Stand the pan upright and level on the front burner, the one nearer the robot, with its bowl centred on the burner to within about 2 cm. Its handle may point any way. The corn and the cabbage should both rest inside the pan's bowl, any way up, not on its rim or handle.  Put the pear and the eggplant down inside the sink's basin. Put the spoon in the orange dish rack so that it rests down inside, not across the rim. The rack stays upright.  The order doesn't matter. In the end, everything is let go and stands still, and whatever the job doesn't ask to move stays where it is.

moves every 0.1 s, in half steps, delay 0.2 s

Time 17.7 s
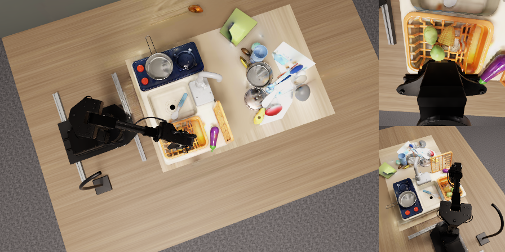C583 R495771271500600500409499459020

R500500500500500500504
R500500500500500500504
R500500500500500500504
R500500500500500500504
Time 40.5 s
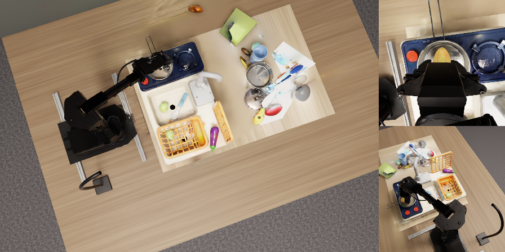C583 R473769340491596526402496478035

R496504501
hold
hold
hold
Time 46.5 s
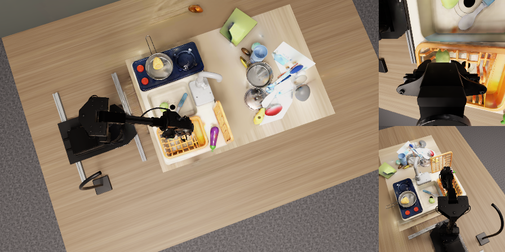C583 R485781279471595492409470472035

R494516500
R494520500
R493522501
R494518500
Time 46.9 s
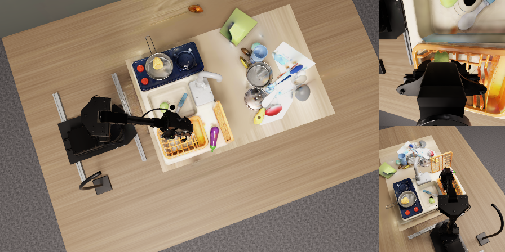C583 R485784279471595492409470472035

R494514500
R496512501
R494510500500500500494
R496508501500500500494
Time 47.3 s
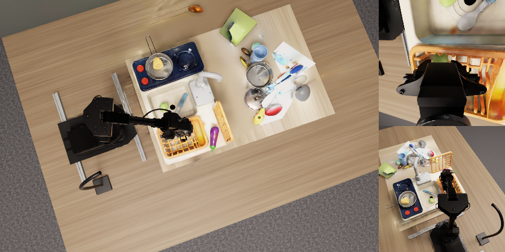C583 R485785279471595492409470472035

R496508501500502500488
R497506500500502500488
R497506500500500500488
R497506500500500500494
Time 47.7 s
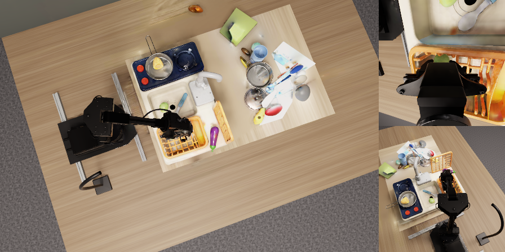C583 R485786279471595492409470472027

R497504500500500500494
R497504500500500500494
R497504500500500500504
hold
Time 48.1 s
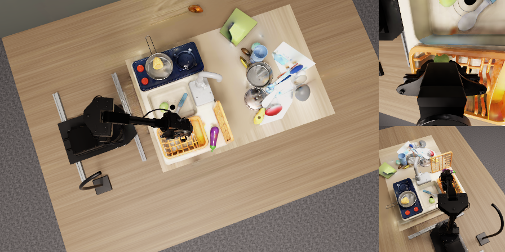C583 R485786279471595492409470472027

hold
R506484506500496497500
R513466510501494496500
R511446511503496494500
R509430511504500496500
R510418510
R511412508503498494500
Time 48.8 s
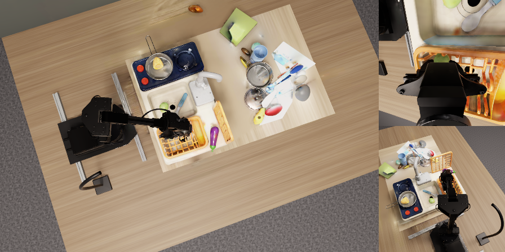C583 R483783279469595492409468473027

R509442508504496496500
R509470508503498494500
R503484508
R504484507
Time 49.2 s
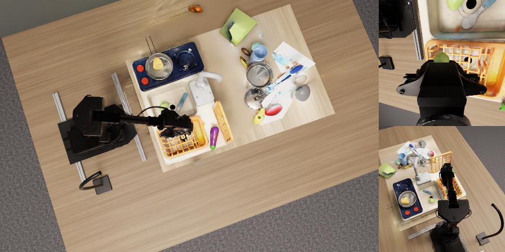C583 R485772279470595492409469473027

R504484507
R503484508
R501488507
R503492503
R500496500
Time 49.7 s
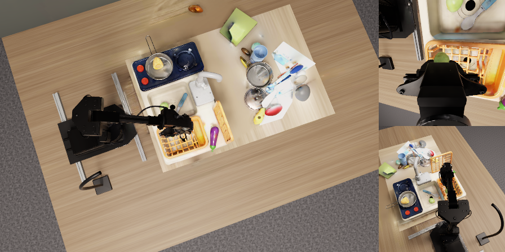C583 R485771280471595492409470472027

hold
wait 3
R488496524490496499500
R477492550480492497500
R479482564480488495500
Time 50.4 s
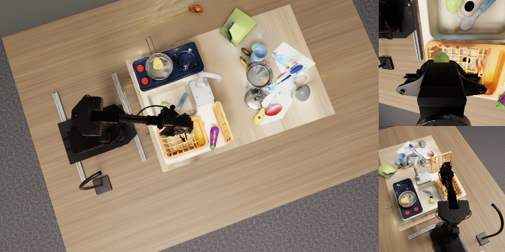C583 R485770282473596492408471473027

R489476562483488492500
R492478559484488490500
R489482562484488493500
R487484565483488495500
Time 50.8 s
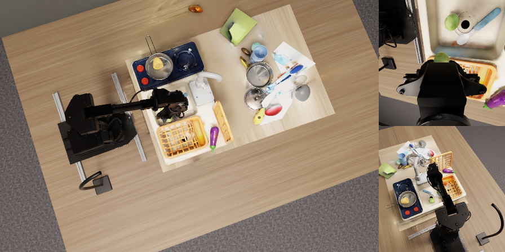C583 R482766295478595479409472470027

R491486558483488495500
R491486558486490494500
R491486561484490493500
R491486561484490493500
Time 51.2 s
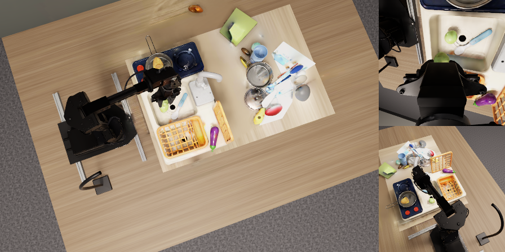C583 R479761308484594469410473467027

R489486562484490493500
R489486565484490493500
R489490562484488493500
R492510559486490494500
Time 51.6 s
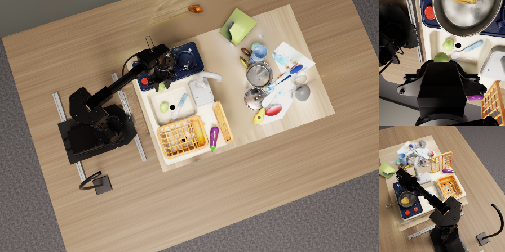C583 R477757320490591459410474464027

R495526554487492493500
R496528538490494496500
R497532517493498499500
R497536503
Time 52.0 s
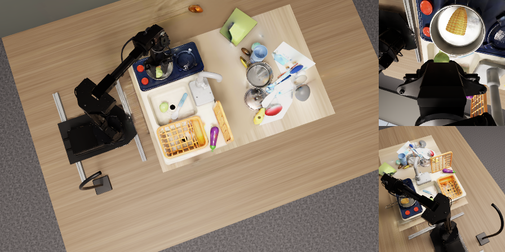C583 R474760331495588452412473460027

R499536499496500501500
R500534500
R499532499
R497526497497500503500
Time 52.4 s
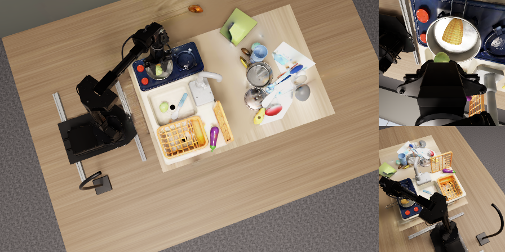C583 R475763332496588452412474461027

R499524499
R500526497
R500524497
R500522497
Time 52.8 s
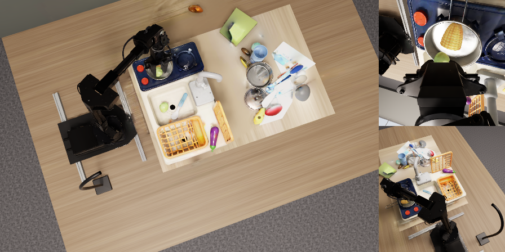C583 R475766332495588452412474461027

R500522497
R500518497
R500514497
R499512499
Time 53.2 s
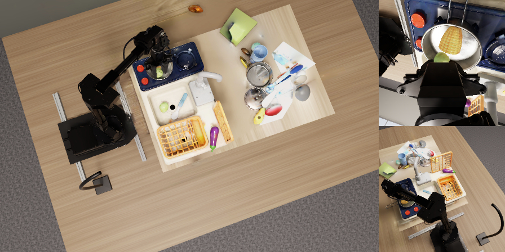C583 R475768332495587452412474461027

R499512499
R499508499
R501504499
hold
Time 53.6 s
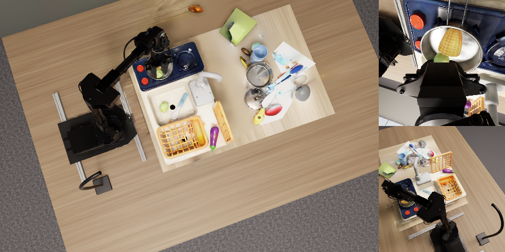C583 R474769332495587451412473461027

hold
hold
R500500500500500500514
R500500500500500500510
R500500500500500500505
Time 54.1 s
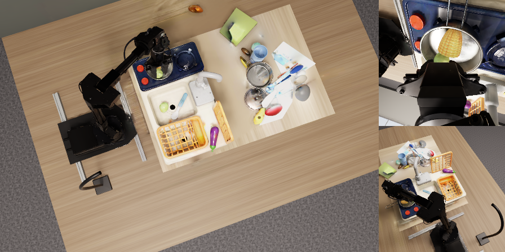C583 R474769332495587451412473461031

hold
hold
hold
R506468500503500497500
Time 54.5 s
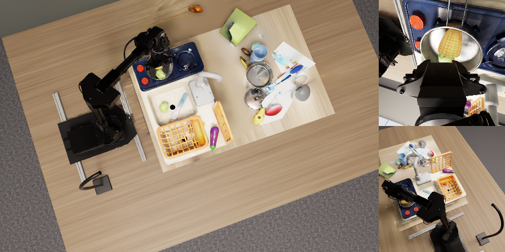C583 R474769332495587451412473461037

R510436498503498494500
R521438481506504494500
R532448467510512493500
R533482454510524493500
R529512453511528494500
R524520459513526493500
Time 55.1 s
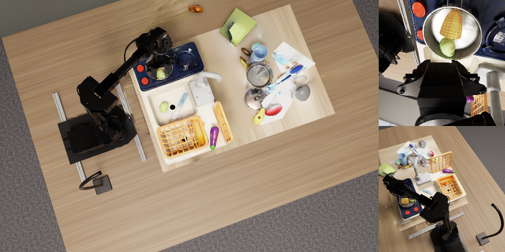C583 R478762327492589455409476467037

R524520462511526491500
R522514469511526491500
R521512470514526491500
R518512473514526491500
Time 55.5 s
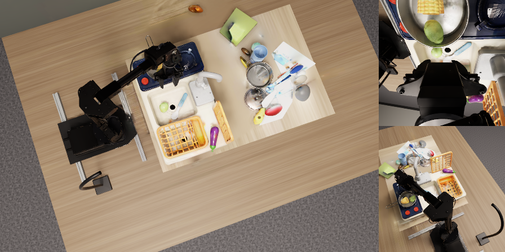C583 R484766320491593464403484482037

R517510474513526493500
R514508477511524491500
R515508479511524491500
R513508481514526491500
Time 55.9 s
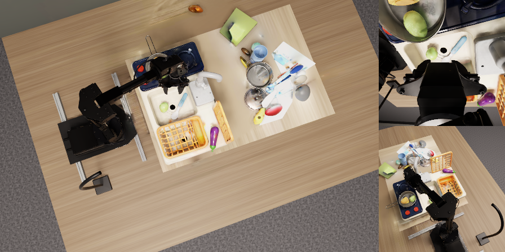C583 R487770315490596474401490499037

R513508481514526491500
R511508483511524491500
R513510484511526491500
R510512484511526491500
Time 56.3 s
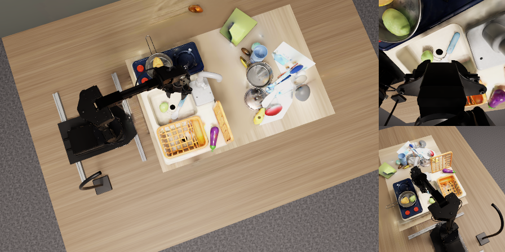C583 R490773312492598484401495516037

R510512484511524491500
R507510487511522491500
R506508491510520493500
R504508493508516494500
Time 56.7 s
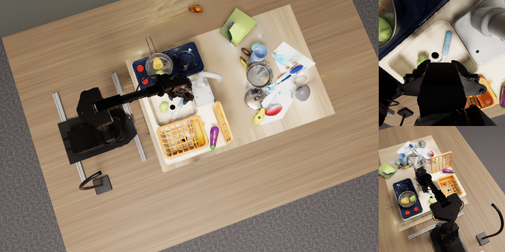C583 R492776310496600492405498532037

R504508496508514494500
R503510494508516494500
R501508496508516494500
R500504497504510496500
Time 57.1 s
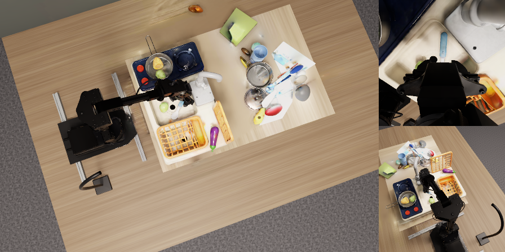C583 R492779310498600498409499541037

R503498497
R501496499
R501494499
R501494499
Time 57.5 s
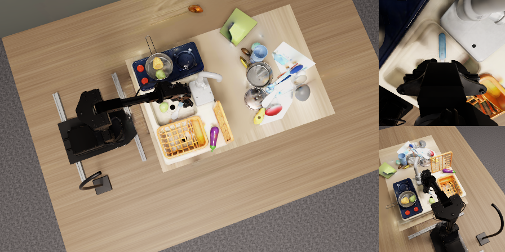C583 R493780309500600500411499546037

R501494499
R501496499
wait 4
R497530503500500503500
R494558503499498504500
R492550503
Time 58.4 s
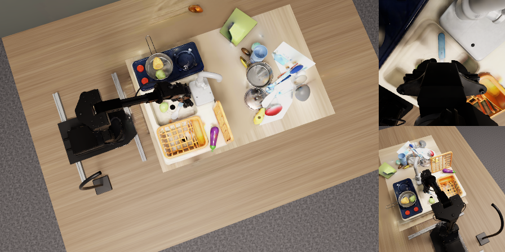C583 R493781309502600501412501547037

R492548503497498506500
R496548504
R493544501
R493536501
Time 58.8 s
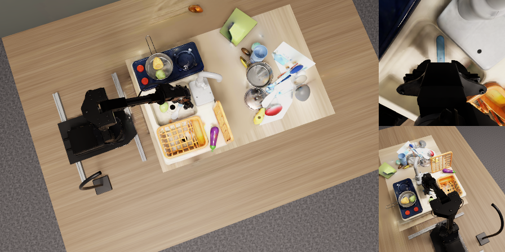C583 R493790309502600501412501547037

R494522503
R494516503
R496510504500498503494
R496508501500498503494
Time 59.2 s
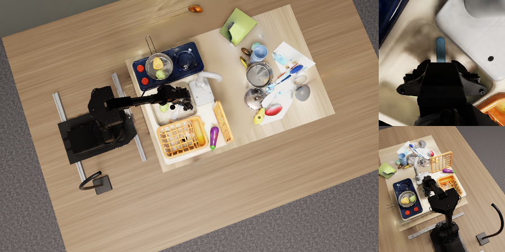C583 R493794309501600501412501547037

R496506501500498503488
R494506503500498503488
R496506501499498501488
R497506503499498501488
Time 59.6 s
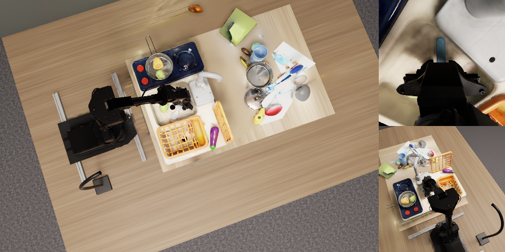C583 R493794309501600501412500548022

R499504501499498501490
R496504501499498501492
R499502501499498501495
R499502501500498500495
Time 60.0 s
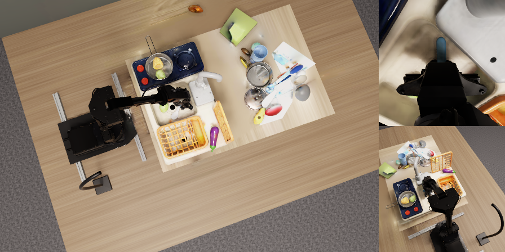C583 R493795309501600501412500547014

R504486504501500499504
R511468506501500496500
R511450506
R503442503
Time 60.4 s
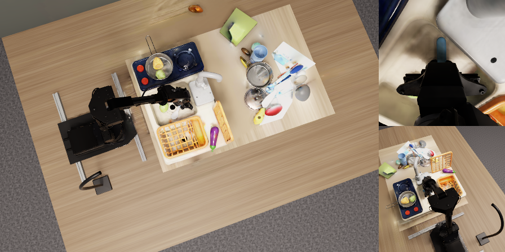C583 R492795309500600501412500547014

R509424503503498494500
R509414503503500494500
R508416500
R508420500503500494500
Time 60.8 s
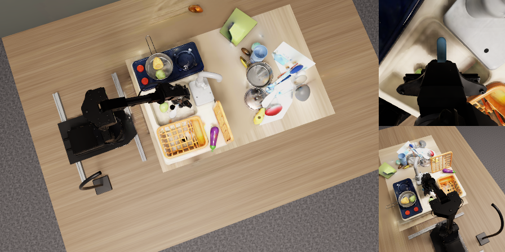C583 R491784309497600500411498546014

R507450499
R507474499501502493500
R504486496
R504486496
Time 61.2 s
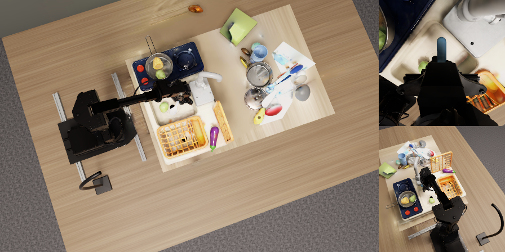C583 R492775310499600501411498546014

R504486499
R504486499
R503490497
R501494499
hold
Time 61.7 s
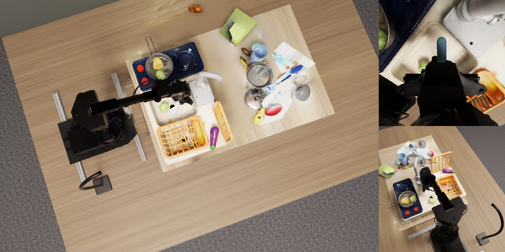C583 R492774310500600501411499546014

hold
hold
R498498470500504503500
R495498439499506504500
R495498439497508503500
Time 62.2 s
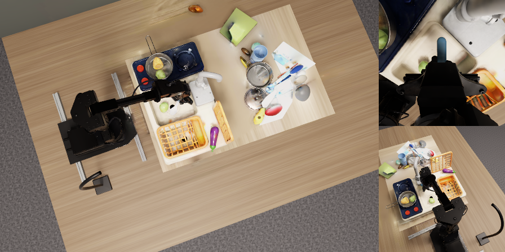C583 R492774309500600501412499547014

R496496438499508501500
R496494432497506503500
R496494424496510504500
R501498425497510503500
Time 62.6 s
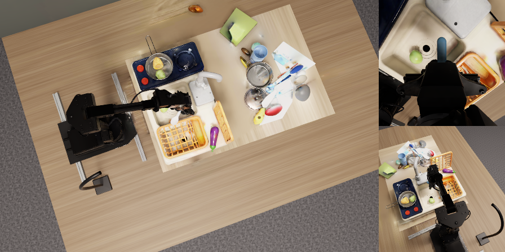C583 R494770297501600502414500552014

R505502424499510501500
R506504431499508501500
R499530449499506501500
R494552466
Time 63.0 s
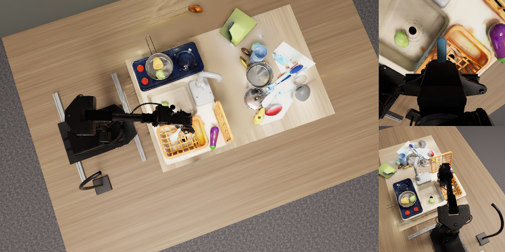C583 R494770282501600501418500557014

R495550476
R490552487500500506500
R493544493
R494540497
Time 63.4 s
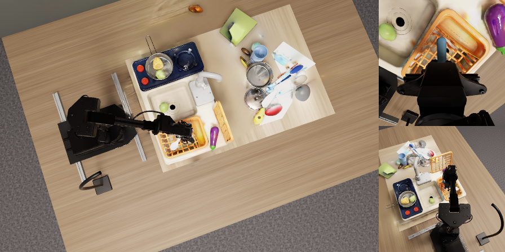C583 R494776278502600501419501558014

R494534497
R494530497
R494522497
R494520497
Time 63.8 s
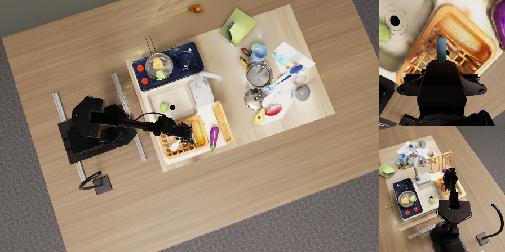C583 R494781278502600501419501558014

R494524497
R493524499
R493522499
R494522497
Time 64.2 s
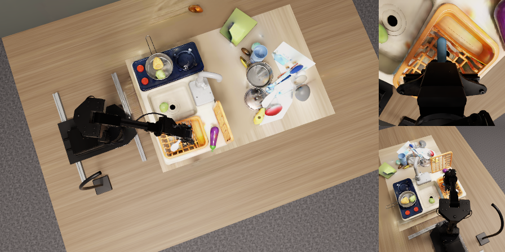C583 R494783278502600501419501558014

R494518497
R493514499
R494512500
R494512497
